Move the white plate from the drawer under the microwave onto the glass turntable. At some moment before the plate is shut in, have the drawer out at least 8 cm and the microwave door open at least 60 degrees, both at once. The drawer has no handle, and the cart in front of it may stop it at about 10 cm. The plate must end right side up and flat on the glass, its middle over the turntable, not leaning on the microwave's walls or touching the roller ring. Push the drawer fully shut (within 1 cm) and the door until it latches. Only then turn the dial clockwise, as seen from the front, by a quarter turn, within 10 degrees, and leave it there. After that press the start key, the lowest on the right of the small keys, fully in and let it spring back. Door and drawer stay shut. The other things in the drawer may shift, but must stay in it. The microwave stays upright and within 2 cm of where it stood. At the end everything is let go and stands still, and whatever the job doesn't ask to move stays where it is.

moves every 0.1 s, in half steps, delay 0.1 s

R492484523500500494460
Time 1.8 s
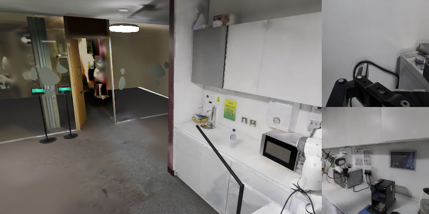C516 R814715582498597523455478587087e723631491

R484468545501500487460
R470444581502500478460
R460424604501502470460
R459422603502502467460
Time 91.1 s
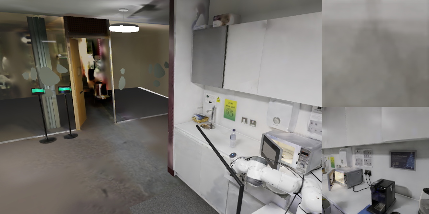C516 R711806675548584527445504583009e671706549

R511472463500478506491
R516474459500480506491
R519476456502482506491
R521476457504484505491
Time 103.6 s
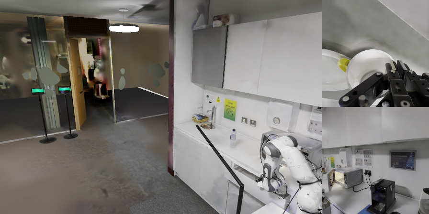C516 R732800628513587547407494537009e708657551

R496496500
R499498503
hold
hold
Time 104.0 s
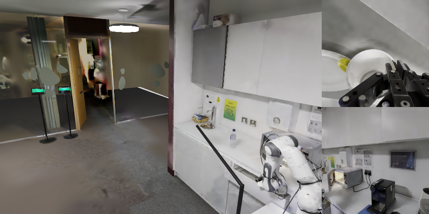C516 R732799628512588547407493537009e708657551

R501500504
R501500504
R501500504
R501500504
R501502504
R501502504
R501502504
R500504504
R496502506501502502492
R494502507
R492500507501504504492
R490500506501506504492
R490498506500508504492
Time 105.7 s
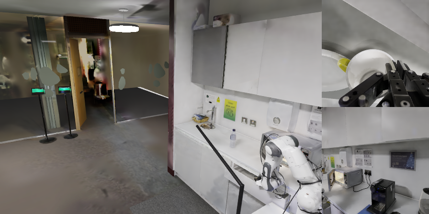C516 R729798630510587548409489539009e709656551

R487500505498508505492
R484500504497508503492
R482500503497506503492
R479500502497506503492
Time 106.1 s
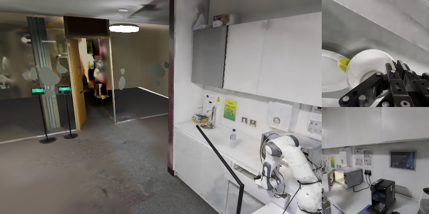C516 R729798632510587549410487542009e709656550

R477502503497506503492
R477502503497506503492
R477502503497506503492
R480502499497504503492
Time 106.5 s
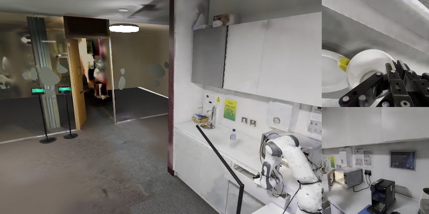C516 R727797633509587548411485544009e709656550

R484504498
R490506496e483502496
R491506495e483504496
R493506494
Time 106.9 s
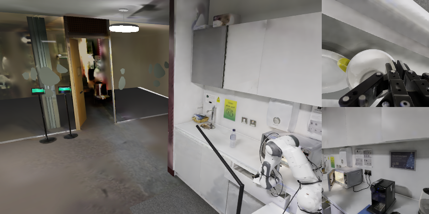C516 R725797634508587548412484544009e709655550

R495508493
R498508494
R498508494
R503508497
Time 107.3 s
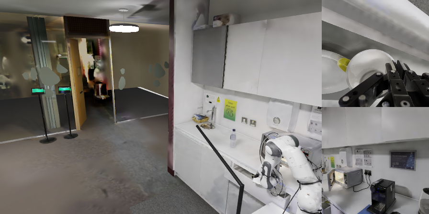C516 R724797633508588548412484545008e708655549

R504508499
R504508499
R504508499
R502506499
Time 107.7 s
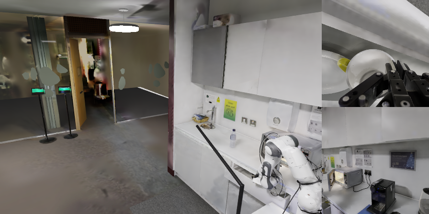C516 R725797633509588547412484545008e707655549

R500506500
hold
hold
hold
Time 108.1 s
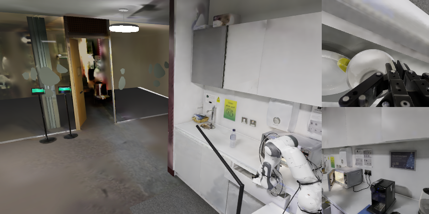C516 R725797633509588547412485545008e707656549

hold
R492498501
R488498503499502503492
R483496505
R478494504498502505492
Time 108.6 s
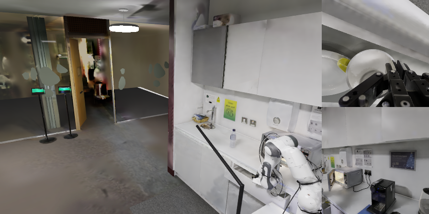C516 R725797633509588547412485546009e707656549

R474494506496502506492
R473492507496502506491
R472490505495504509491
R474488504496504510491
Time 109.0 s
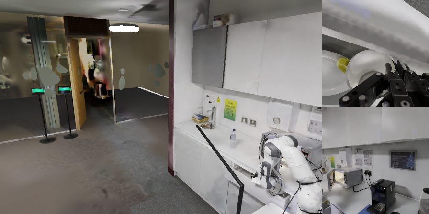C516 R723798634509588546413484547009e707656549

R475484503496502510491
R479482502496502510491
R479480502496502510491
R477478501496502510491
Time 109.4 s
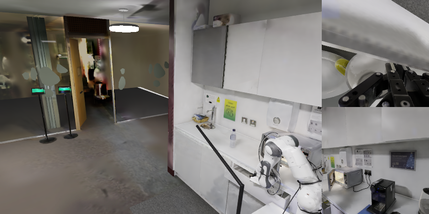C516 R720798635507589545414482548009e708655550

R477478501496502512491
R477478501496502512491
R479476502496502512491
R480476504494502513491
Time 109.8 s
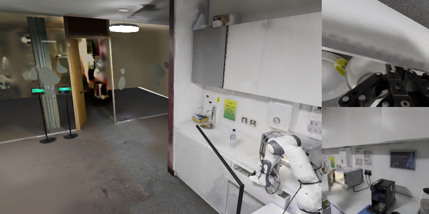C516 R717797636503589545415479549009e712654550

R480474504494502513491
R480474504496502512490e546480492
R482472503496502512490e544480491
R483472505496502512490
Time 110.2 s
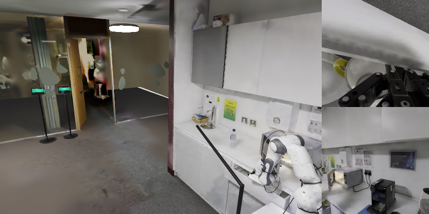C516 R714796637498590543417475550010e718653550

R489474504497502508490
R493476505
R496478501
R496480501
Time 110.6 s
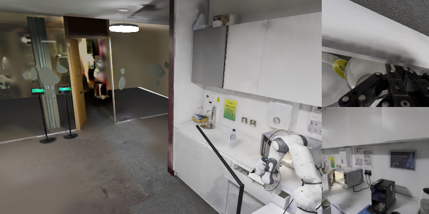C516 R713795637495591541419472551010e722652551

R496480500
R498480501
R498480501
R503482501
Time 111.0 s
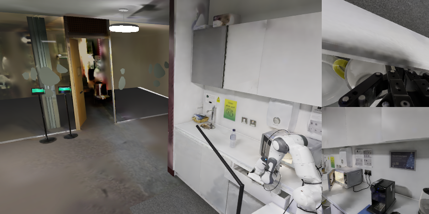C516 R712795637495591541419472552010e722652550

R503484501
R503486501
R500488500
R501492497
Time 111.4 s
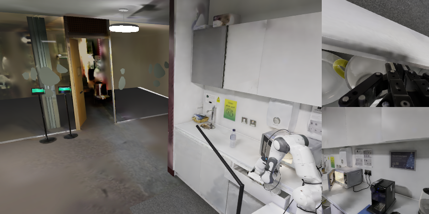C516 R713793638495591541419472552010e723651550

R501496497
hold
hold
R505502502
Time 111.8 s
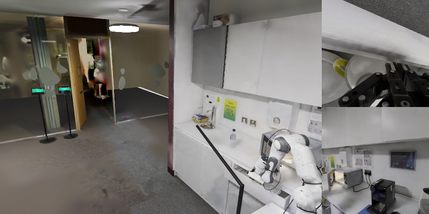C516 R712793637494591541419472552010e723650549

R505500502
R505500502
R505500502
R505500502
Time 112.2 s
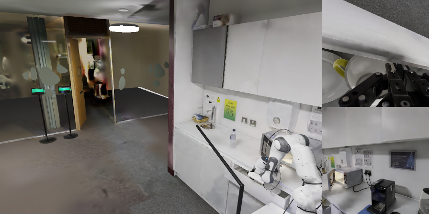C516 R712793637494591541419472551009e723650549

R505500502
R505500502
R503500503
hold
hold
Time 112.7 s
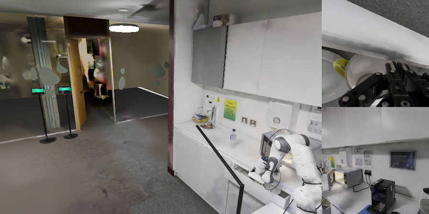C516 R713793637495591541419472551009e723650549

hold
R503504507499502498490
R504508511498504494490
R504510516499504492490
R501512519499506492490
R497516520498506490490
R496520521496506491490
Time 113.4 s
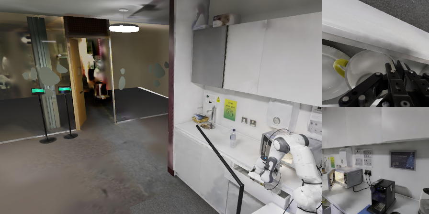C516 R714793638499592540419476553009e722650549

R496524523496506491490
R497526525498506490490
R500526526498506490490
R500528526498508490490e468528522
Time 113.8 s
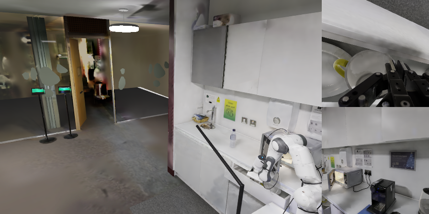C516 R715794639504592538418481555009e719651549

R499526529498508490490
R499526530500510489490
R502524532504510488490
R499524530506510487490
